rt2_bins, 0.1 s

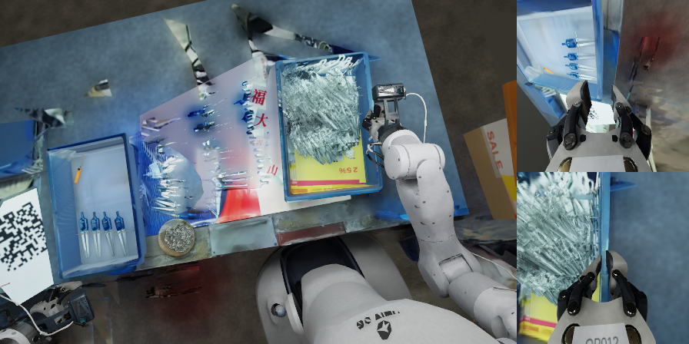R 517 -242 71, 70 -10 -71, -25 -96 -10, 4. L 314 672 144, 33 -21 -92, -93 11 -36, 36. Camera 347 83 896, 14 4 -99, -32 -94 -9

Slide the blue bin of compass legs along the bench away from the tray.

0 127 126 128 128 128 128 255 128 128 128 128 128 128 183
